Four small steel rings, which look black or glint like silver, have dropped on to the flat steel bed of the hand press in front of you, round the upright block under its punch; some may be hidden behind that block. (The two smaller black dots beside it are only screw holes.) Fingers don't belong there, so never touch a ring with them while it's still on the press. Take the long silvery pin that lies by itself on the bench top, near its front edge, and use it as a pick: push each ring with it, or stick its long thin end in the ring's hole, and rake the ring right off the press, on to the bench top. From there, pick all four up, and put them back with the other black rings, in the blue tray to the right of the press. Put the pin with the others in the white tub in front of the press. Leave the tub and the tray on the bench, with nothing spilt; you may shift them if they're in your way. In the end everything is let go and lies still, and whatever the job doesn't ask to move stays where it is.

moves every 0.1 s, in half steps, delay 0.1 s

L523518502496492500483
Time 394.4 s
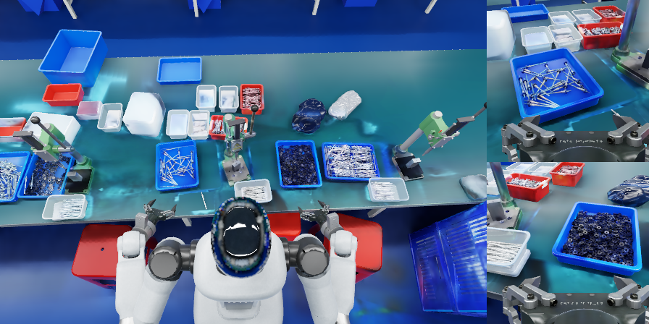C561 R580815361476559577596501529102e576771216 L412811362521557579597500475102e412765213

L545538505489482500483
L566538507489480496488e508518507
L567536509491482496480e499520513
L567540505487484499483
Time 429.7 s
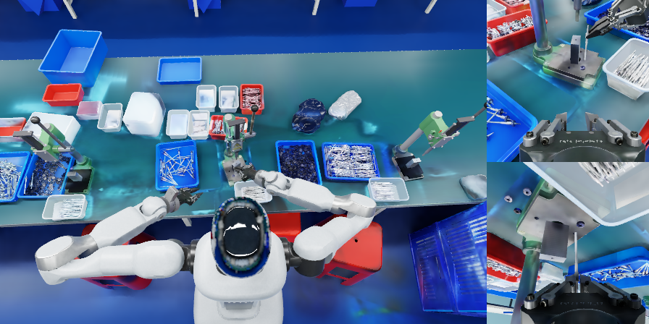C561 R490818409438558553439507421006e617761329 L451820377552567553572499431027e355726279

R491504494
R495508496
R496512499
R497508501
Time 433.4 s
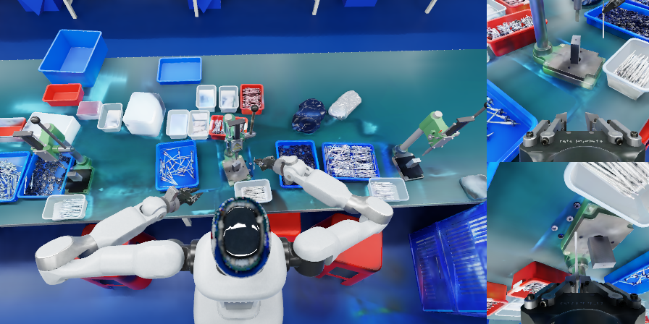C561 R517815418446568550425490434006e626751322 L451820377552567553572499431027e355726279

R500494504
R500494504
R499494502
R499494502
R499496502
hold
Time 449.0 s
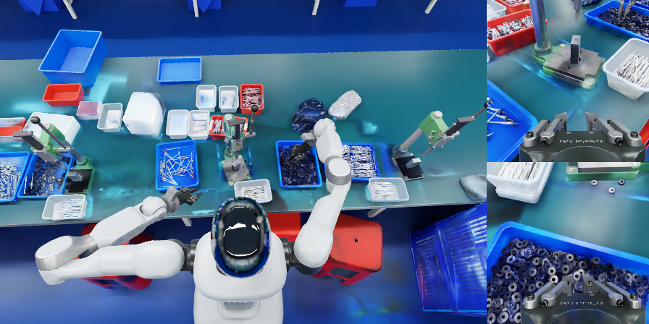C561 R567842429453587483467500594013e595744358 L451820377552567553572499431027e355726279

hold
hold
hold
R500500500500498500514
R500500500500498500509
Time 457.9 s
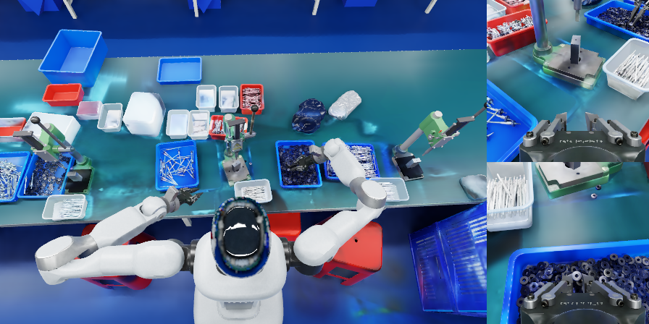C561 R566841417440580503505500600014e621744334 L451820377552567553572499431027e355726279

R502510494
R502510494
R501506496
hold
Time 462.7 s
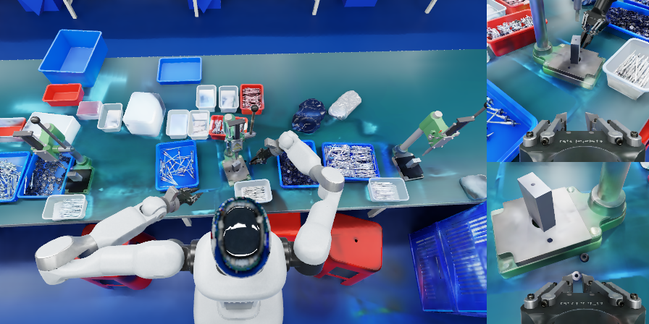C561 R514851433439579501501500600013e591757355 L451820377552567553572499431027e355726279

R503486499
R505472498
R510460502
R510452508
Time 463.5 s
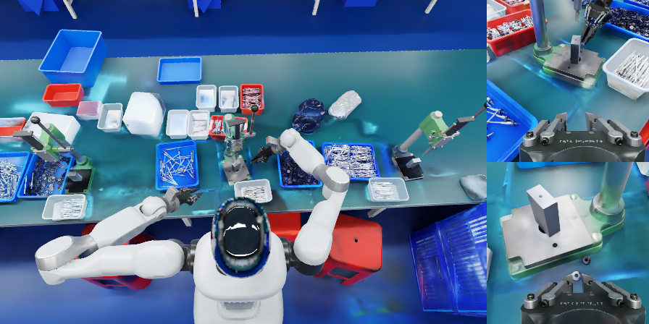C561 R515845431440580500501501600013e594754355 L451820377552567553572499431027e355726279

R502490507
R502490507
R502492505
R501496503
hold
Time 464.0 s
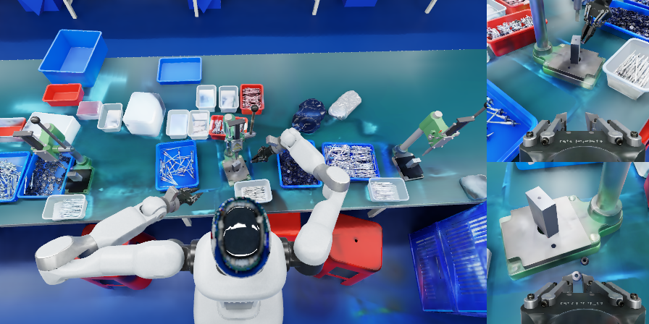C561 R515844432440580500501500600013e596754354 L451820377552567553572499431027e355726279

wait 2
R526484495
R551470490
R568464490
R542476493
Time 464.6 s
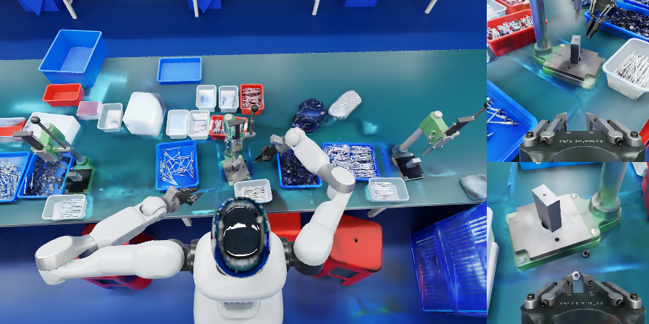C561 R524840431440580500501500600013e600752352 L451820377552567553572499431027e355726279

R542486491500502500490
R555490485
R574492486
R549494491e525504475
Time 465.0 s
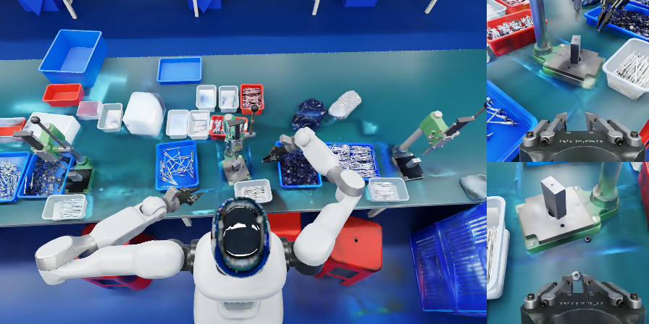C561 R535837428440580501502501600013e607749347 L451820377552567553572499431027e355726279

R547498491500502500490e523508475
R554506483
R577512479498504499490
R553510486
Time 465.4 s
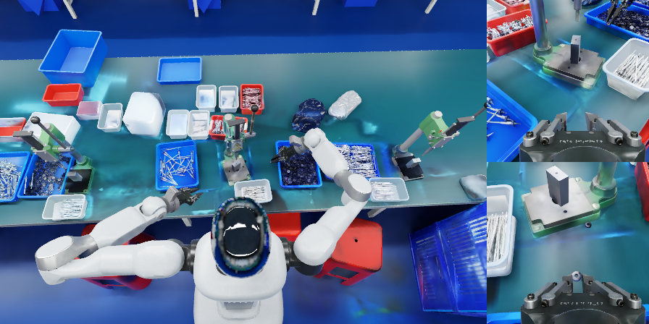C561 R546836427439580502503500600013e612749343 L451820377552567553572499431027e355726279

R552510484
R555508481
R567510483
R555510487500504500490
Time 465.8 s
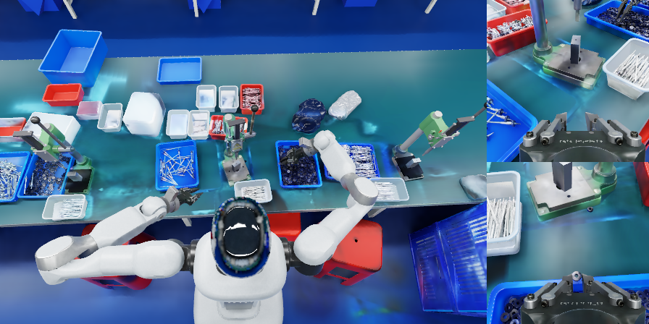C561 R557836424440580502503500600013e616748339 L451820377552567553572499431027e355726279

R537518489
R528526489
R521526491
R518522492
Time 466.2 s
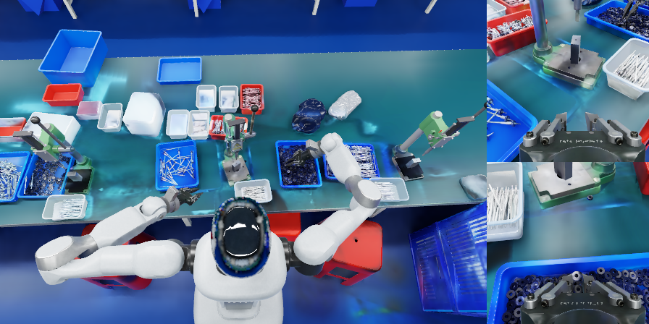C561 R563838423439579504505499600013e618748337 L451820377552567553572499431027e355726279

R514520493
R512518492
R510518491
R510518491
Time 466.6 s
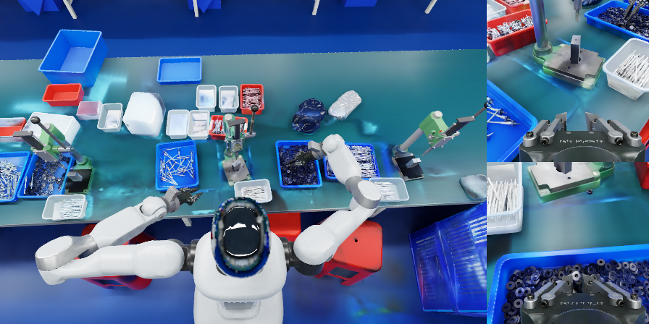C561 R565840423439579504505499600013e618749336 L451820377552567553572499431027e355726279

R510518491
R506516490
R501514492
R501512492
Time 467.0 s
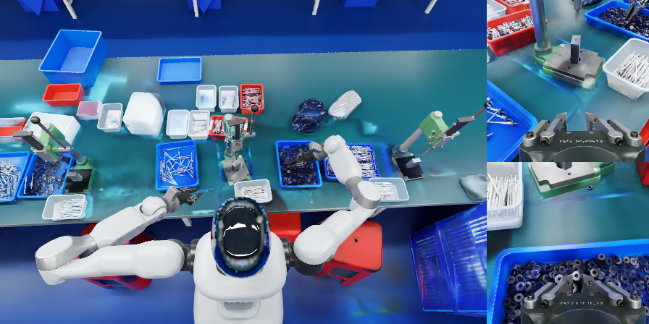C561 R567841423439579504505499600013e618749336 L451820377552567553572499431027e355726279

R500510494
R498510493
R498510493
R498510493
R498508495
R499504497
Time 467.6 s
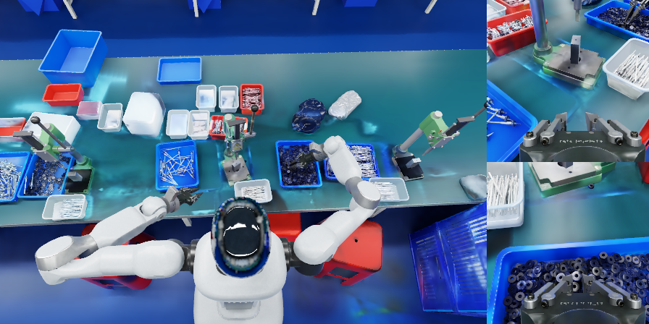C561 R567842422439579503505500600013e618750336 L451820377552567553572499431027e355726279

hold
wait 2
R500500500498500499514
R500500500498500499509
R474472507500500500507
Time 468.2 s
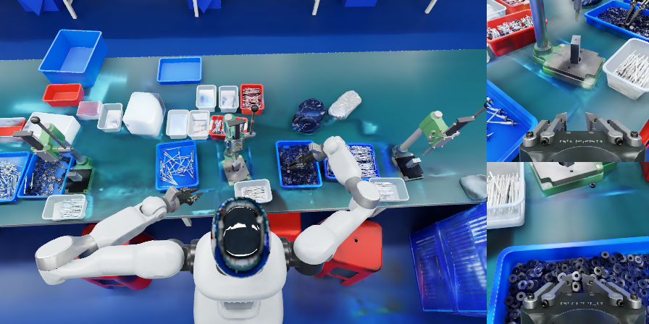C561 R567843421439580503505500600021e617749337 L451820377552567553572499431027e355726279

R447446514
R428458523502494501500
R428488525504492501500
R434506521
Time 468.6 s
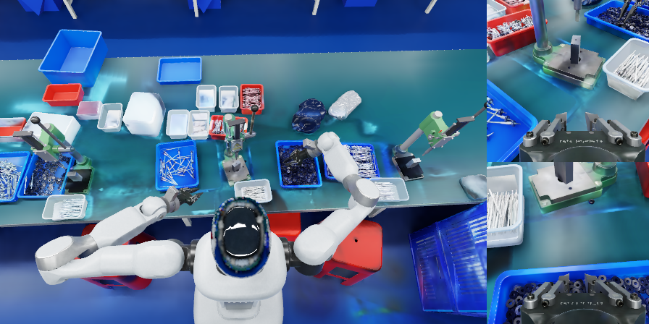C561 R554837424439579501502500600022e615749340 L451820377552567553572499431027e355726279

R438508521500496500500
R436510520501494498500
R435510522
R437506524500496500500
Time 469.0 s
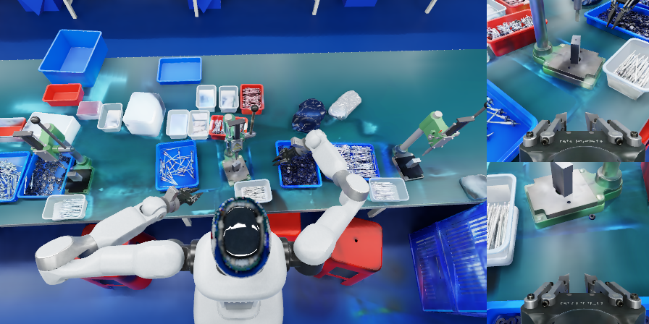C561 R541840427439579499499500600022e607751346 L451820377552567553572499431027e355726279

R437508524500494500500
R437508523
R436508520500496500500
R439508523501496498500
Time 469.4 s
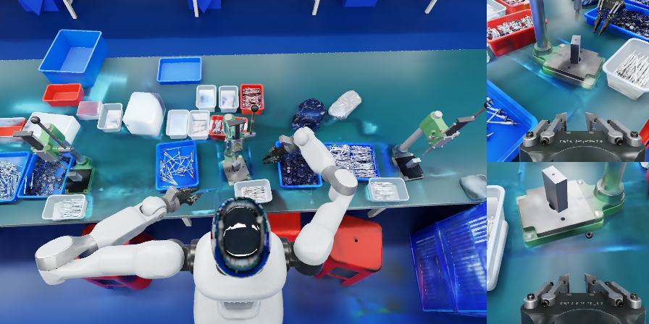C561 R528843431439579497495501600022e598754352 L451820377552567553572499431027e355726279

R442506522501494498500
R466500516
R475500514
R475502514500498500500
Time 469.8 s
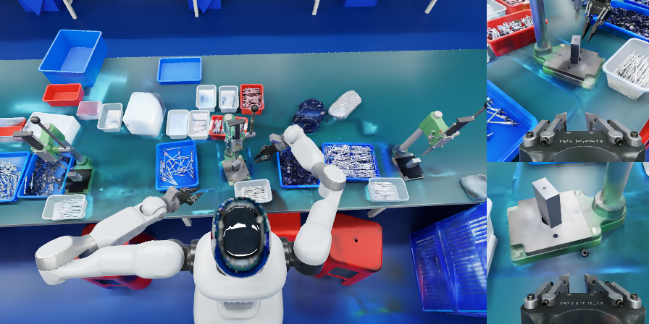C561 R519845433440580495493501600022e590755357 L451820377552567553572499431027e355726279

R469500514
R476498512
R485498511503498499500
R486498509
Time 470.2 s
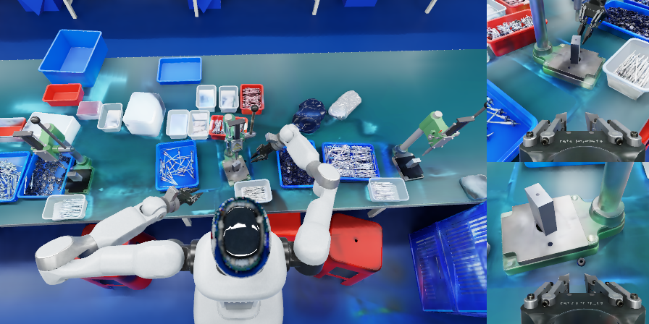C561 R514846435439579494491501600022e585756359 L451820377552567553572499431027e355726279

R487496510
R489496511
R490496509
R488496508
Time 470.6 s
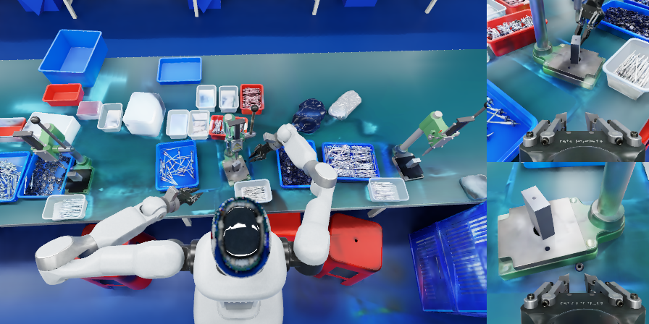C561 R511846435439579494491501600022e583756360 L451820377552567553572499431027e355726279

R493496508
R497496507
R502496507
R502494507
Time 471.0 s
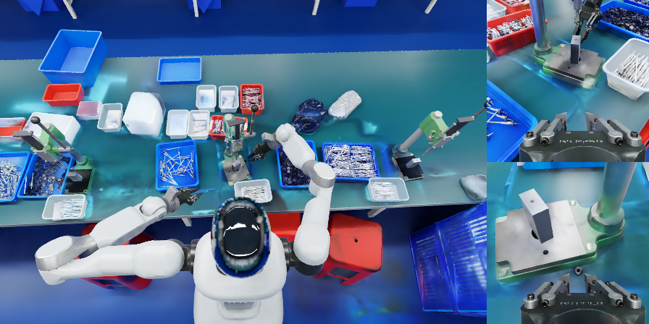C561 R510846436439579494491501600022e582756360 L451820377552567553572499431027e355726279

R500494506
R500494506
R500496504
hold
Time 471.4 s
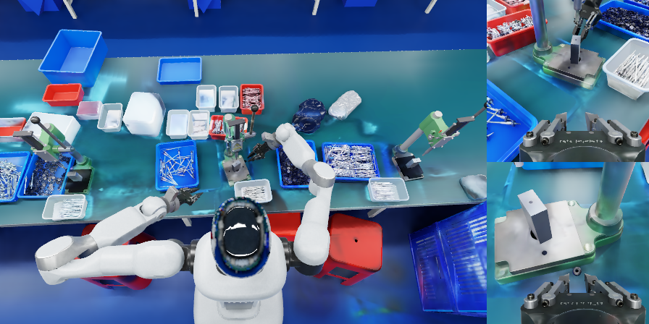C561 R510846436440579494491500600022e581756360 L451820377552567553572499431027e355726279

hold
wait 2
R490516498
R481532499
R479532494
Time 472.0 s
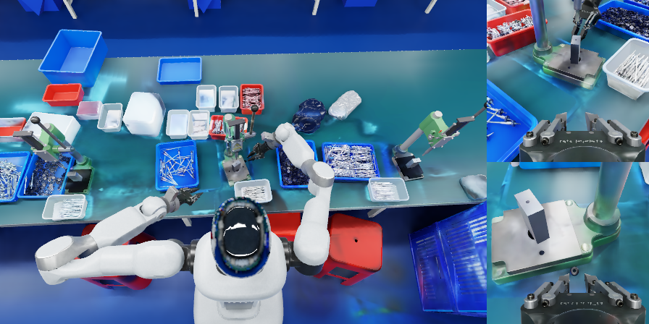C561 R508847437440580495491499600022e580756361 L451820377552567553572499431027e355726279

R485530490
R494518493
R498512495
R500508496498498499478
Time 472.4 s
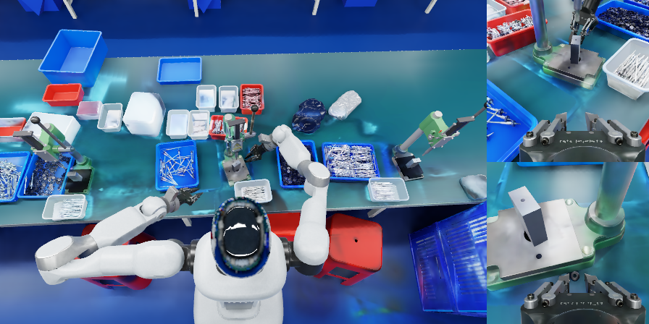C561 R506850437440580495491500600022e577758361 L451820377552567553572499431027e355726279

R500508494498498499478
R500506496499500502487
R501506496500500500487
R501506496500500500487
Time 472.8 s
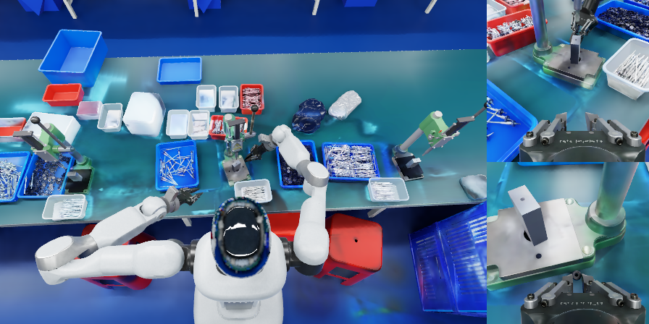C561 R506851437440580494490500600013e577758361 L451820377552567553572499431027e355726279

R504490495
R508474497
R508462501
R505452509
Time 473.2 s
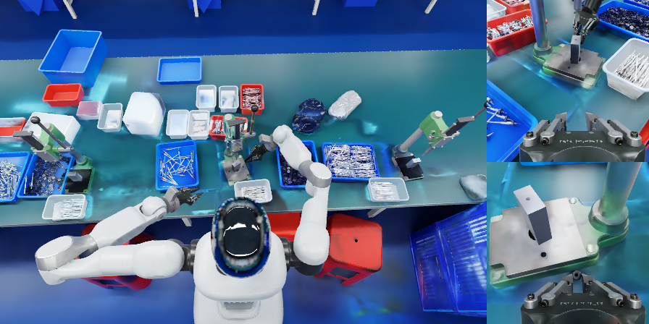C561 R508848435440580494490501600013e579757361 L451820377552567553572499431027e355726279

R502466507
R500482506
R498490506
R498492506
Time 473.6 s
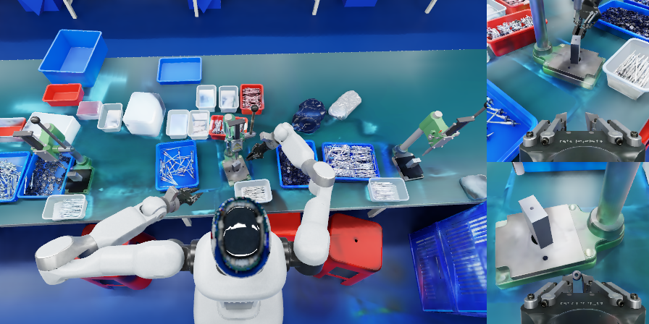C561 R508845436440580494490500600013e581755361 L451820377552567553572499431027e355726279

R498492506
R498492506
R499492504
R499494504
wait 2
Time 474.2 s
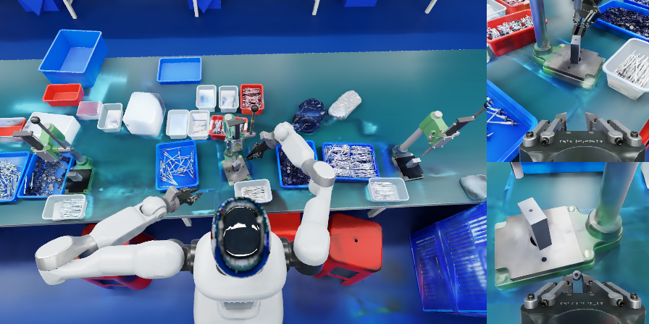C561 R508844436440580494490500600013e583755360 L451820377552567553572499431027e355726279

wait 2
R526486495500502500490
R551470490500504500490
R568464490500508500490
R567474488500506500490
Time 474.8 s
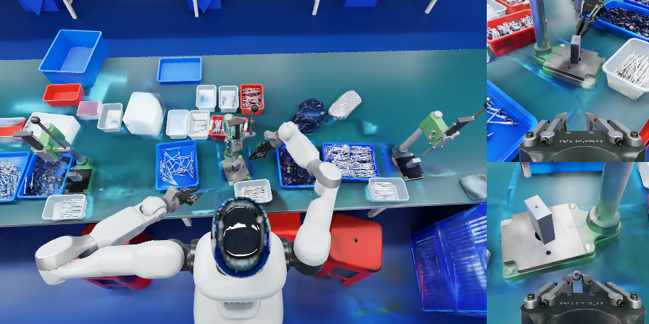C561 R516839435440580496494500600013e590753358 L451820377552567553572499431027e355726279

R568484486500504500490
R570488487500506500490
R572492487
R572498486500504500490
